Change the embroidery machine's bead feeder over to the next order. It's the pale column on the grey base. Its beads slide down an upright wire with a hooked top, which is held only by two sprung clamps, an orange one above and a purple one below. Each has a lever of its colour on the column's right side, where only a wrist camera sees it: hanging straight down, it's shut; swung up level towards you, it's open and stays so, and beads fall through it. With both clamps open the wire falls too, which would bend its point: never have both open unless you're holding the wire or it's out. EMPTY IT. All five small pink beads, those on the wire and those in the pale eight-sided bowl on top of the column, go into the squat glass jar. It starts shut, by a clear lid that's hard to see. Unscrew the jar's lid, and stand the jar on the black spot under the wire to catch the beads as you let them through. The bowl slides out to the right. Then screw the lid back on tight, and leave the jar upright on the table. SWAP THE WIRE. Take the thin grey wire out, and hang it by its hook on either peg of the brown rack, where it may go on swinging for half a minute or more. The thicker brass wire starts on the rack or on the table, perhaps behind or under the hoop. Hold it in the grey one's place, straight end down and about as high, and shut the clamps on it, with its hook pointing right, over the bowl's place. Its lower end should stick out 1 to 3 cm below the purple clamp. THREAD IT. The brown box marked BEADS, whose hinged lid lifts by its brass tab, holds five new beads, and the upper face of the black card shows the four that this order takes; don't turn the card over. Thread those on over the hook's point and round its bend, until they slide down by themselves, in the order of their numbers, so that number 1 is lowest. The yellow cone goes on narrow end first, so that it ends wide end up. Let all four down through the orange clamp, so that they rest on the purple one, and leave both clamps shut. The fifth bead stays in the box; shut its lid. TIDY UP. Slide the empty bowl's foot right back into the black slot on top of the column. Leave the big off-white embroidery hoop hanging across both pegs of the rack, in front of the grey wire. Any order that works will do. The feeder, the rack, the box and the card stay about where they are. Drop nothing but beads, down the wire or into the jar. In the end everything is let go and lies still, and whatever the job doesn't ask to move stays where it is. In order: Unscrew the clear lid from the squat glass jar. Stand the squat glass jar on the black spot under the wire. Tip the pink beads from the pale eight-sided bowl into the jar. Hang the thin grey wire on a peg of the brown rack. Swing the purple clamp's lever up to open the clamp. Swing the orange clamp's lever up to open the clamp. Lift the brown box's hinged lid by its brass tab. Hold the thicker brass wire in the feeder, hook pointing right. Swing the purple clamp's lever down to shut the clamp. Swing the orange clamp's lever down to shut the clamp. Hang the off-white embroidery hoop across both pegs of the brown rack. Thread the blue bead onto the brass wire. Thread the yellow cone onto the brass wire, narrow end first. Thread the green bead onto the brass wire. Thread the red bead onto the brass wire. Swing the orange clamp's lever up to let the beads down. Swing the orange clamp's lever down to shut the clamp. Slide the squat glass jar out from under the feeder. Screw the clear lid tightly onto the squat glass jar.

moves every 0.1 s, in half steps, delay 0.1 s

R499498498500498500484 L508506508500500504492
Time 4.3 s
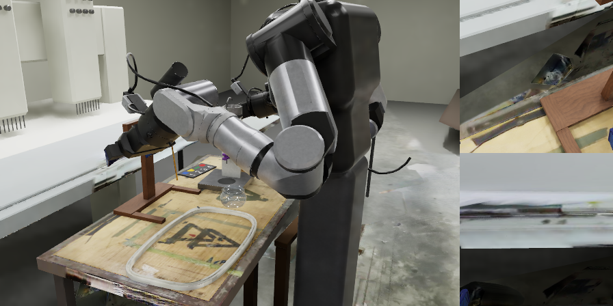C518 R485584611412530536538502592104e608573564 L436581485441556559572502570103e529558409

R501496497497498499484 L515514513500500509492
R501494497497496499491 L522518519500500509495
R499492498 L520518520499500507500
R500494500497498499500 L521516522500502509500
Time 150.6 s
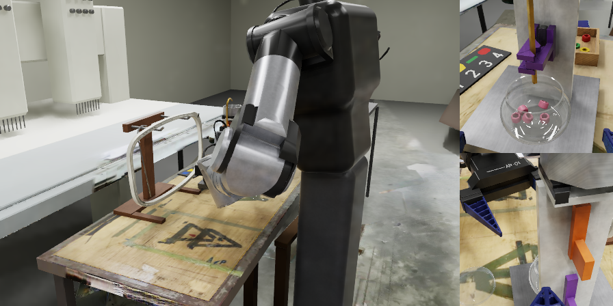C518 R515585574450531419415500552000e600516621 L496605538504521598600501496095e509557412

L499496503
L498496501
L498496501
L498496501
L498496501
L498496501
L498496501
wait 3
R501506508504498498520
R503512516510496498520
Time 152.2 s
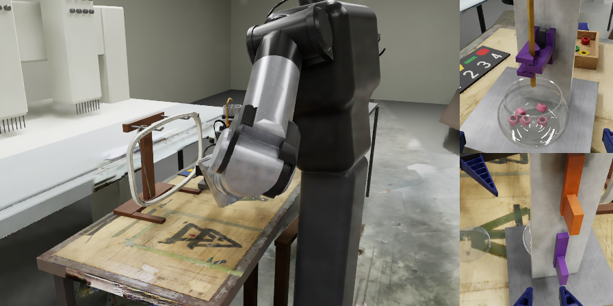C518 R516591582456544422412496547019e598515622 L497604538504521598600500496095e509557412

R504538549524490494500
R499528542520494496500
R501528541520494496500
R506540552525490493500
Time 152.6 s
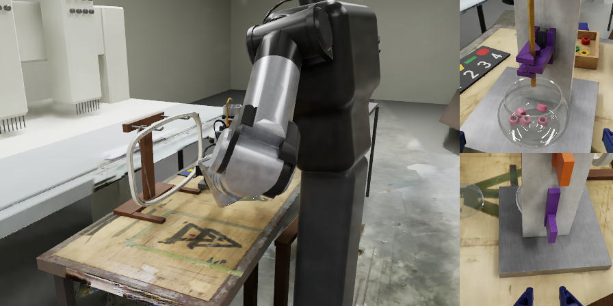C518 R517597590462556427409493542019e595515622 L497604538504521598600500496095e509557412

R501530541520492496500
R500530539520492496500
R502536545524492494500
R500528539520494496500
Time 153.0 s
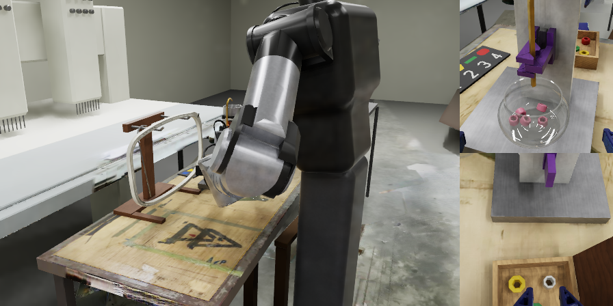C518 R518604600469569435407490534019e591515623 L497604538504521598600500496095e509557412

R501522532516494497500
R501522528514494498500
R500518524512496497500
R500514520508496499500
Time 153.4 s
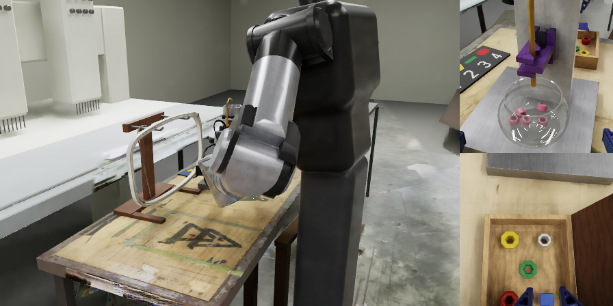C518 R519609606473577443405489529019e589515623 L497604538504521598600500496095e509557412

R498512516506496499500
R501512513505498498500
R500510509505498498500
R500510511505498498500
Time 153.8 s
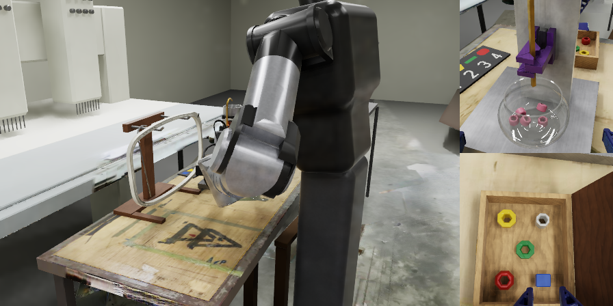C518 R519611610475580446404489526019e588516623 L497604538504521598600500496095e509557412

R499508512506498499500
R500508509
R499504503
hold
